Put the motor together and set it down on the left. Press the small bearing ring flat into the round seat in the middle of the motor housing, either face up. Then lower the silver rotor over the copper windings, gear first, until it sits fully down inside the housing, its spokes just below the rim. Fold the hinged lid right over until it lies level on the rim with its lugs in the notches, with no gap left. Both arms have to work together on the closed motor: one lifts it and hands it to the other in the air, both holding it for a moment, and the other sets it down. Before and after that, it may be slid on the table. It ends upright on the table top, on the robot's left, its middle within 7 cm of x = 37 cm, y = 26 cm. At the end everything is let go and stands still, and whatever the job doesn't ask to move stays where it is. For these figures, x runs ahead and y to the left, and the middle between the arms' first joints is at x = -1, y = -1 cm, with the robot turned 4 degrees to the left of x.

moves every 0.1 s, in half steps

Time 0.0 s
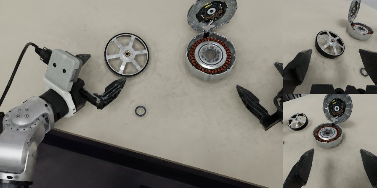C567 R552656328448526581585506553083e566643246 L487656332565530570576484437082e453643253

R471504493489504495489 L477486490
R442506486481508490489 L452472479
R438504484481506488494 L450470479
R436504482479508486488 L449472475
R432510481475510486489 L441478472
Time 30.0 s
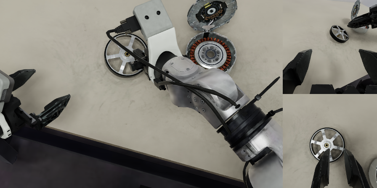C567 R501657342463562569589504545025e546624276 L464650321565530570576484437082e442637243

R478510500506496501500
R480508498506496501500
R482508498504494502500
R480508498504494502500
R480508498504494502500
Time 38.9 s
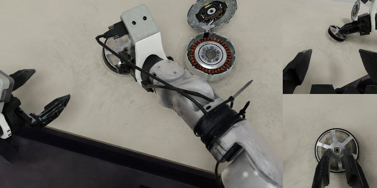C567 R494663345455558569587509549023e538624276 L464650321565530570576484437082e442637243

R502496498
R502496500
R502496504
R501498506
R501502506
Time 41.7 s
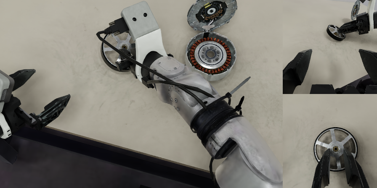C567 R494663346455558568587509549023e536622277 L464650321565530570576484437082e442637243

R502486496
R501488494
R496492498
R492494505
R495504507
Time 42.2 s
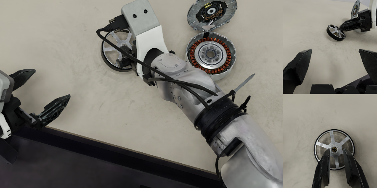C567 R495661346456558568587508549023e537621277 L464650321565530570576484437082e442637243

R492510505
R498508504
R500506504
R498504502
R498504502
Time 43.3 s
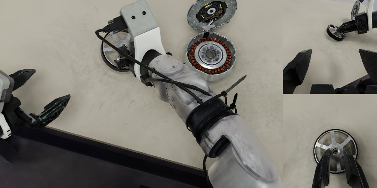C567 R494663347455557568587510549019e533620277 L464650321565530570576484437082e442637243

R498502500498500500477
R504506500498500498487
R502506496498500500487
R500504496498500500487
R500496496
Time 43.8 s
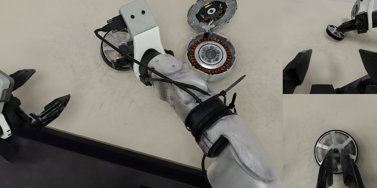C567 R493663347455557568587509549014e533620277 L464650321565530570576484437082e442637243

R502488496
R500480496
R498472498
R494472503
R492476505505500506490
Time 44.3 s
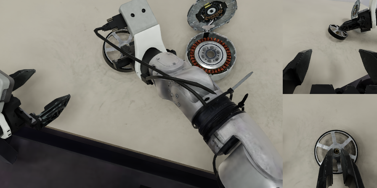C567 R494661346456560567587508549014e536621278 L464650321565530570576484437082e442637243

R495484507505500506490
R497484508505500506490
R499484508504502504490
R499484508504502504490
R497484506
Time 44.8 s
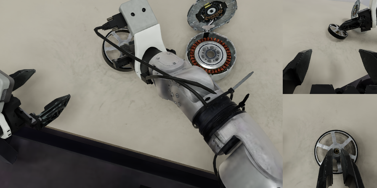C567 R494660346456560567587509549014e537621278 L464650321565530570576484437082e442637243

R496488504
R498492504
R498496502
hold
hold
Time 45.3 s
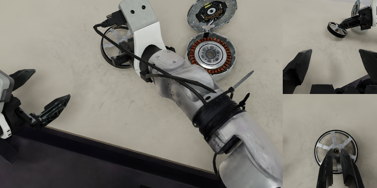C567 R494659347455558568587509549014e538621278 L464650321565530570576484437082e442637243

hold
R524484482495506494490
R549466463493512491490
R558458458493510489490
R550462461493506493490
R552474477493506493490
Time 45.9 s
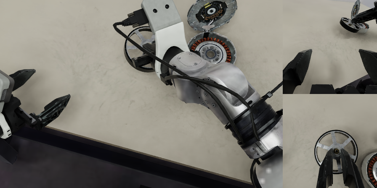C567 R507653342466564569591504541014e549623277 L464650321565530570576484437082e442637243

R559482484493508493490
R565484488491510493490
R564486492493510493490
R564490494493510493490
R564494496493510493490
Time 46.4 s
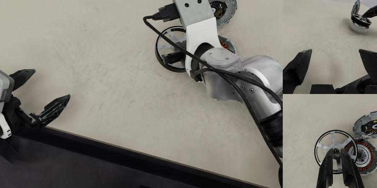C567 R520650340476569569594500534014e556621275 L464650321565530570576484437082e442637243

R564496500493510493490
R544498500496506496490
R533502505496506498490
R527506511496506498490
R529508513496508496490
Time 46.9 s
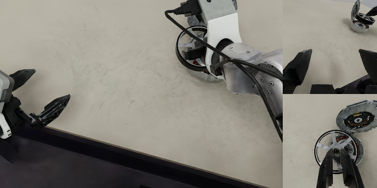C567 R528650341480572567595498530014e560619275 L464650321565530570576484437082e442637243

R529510513497506494490
R527508511500506496490
R525506512500506496490
R523504510500506496490
R523504510500504496490
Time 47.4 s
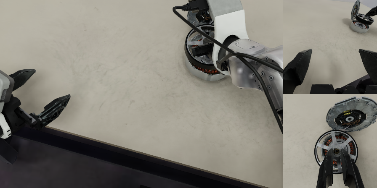C567 R532652343484573566596497527014e559618276 L464650321565530570576484437082e442637243

R521504508500504496490
R517500506
R513500505
R508498503
R508498503
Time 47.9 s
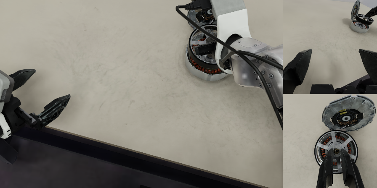C567 R534653343486574566596496526014e559618276 L464650321565530570576484437082e442637243

R506498503
R506498503
R506498501
R504498502
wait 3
R502506500
R502510500
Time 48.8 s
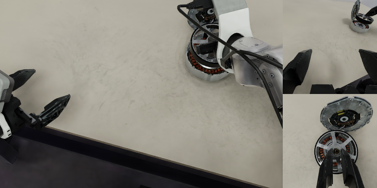C567 R535652344486573567597495526014e559618276 L464650321565530570576484437082e442637243

R502516502
R502522500
R502526498
R498520496
R496512496
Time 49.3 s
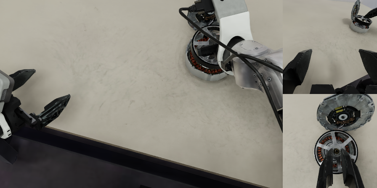C567 R535655344487573567597495525014e560619275 L464650321565530570576484437082e442637243

R496508496
R496508496
R496508496
R496508496
R498508496
R500504498
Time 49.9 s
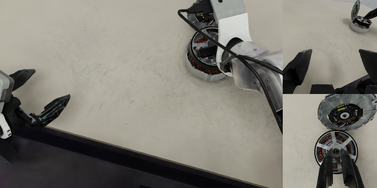C567 R535656344486574566597495525014e559619275 L464650321565530570576484437082e442637243

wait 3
R500504500
R500508500
R500512500
R500514500
R498516500
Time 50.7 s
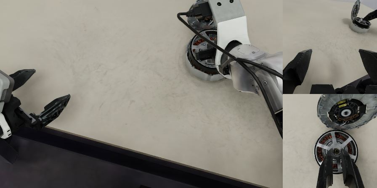C567 R535658344486574566597495525014e559620275 L464650321565530570576484437082e442637243

R500516500
R500512500
R502512500
R500514500
R500512500
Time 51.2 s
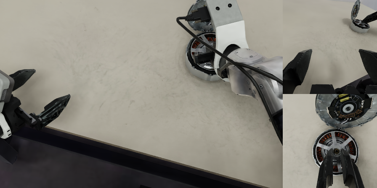C567 R535661344486574566597495525014e559621275 L464650321565530570576484437082e442637243

R500512500
R500514500
R500512500
R500506500
hold
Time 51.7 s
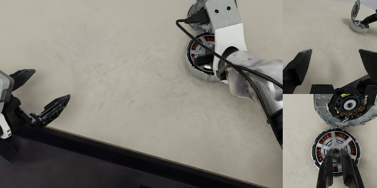C567 R535662344487573566597495525014e559622274 L464650321565530570576484437082e442637243

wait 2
R499502492
R499502486
R493502465
R491502447
R485500433
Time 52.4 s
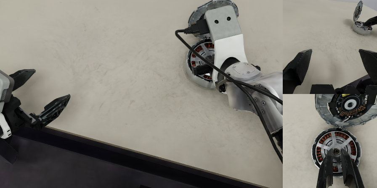C567 R535662339488572568597494524014e561626271 L464650321565530570576484437082e442637243

R483500431
R483500431
R483500431
R485498431
R485498431
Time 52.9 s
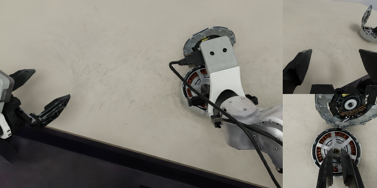C567 R532662324488573568597494524014e565633263 L464650321565530570576484437082e442637243

R489498449
R493498465
R496498482
R499500490
R499502494498500502514
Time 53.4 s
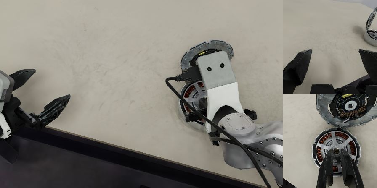C567 R530662319487573567597494525015e566635260 L464650321565530570576484437082e442637243

R499502494498498502509
R500502496498498502506
R502504496
R502504496
R502502496
